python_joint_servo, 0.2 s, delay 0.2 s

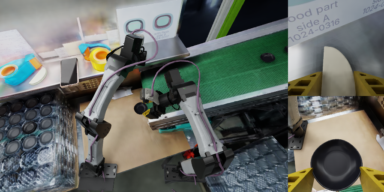R joints 19 84 93 -79 -49 -64, 231 -19 304, -3 79 -61, 100 4 0, 54. L joints -28 116 141 -59 -16 -10, 488 22 382, 83 -13 -54, -17 -99 -1, 37. Camera -90 -33 927, 52 3 -85, 3 -100 -2
right.servo_j([0.333, 1.464, 1.623, -1.375, -0.860, -1.121])
right.gripper.move(0.054)
left.servo_j([-0.487, 2.032, 2.467, -1.026, -0.274, -0.166])
left.gripper.move(0.037)

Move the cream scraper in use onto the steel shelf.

right.servo_j([0.369, 1.450, 1.586, -1.359, -0.874, -1.111])
right.gripper.move(0.048)
left.servo_j([-0.488, 2.042, 2.479, -1.034, -0.263, -0.168])
left.gripper.move(0.031)
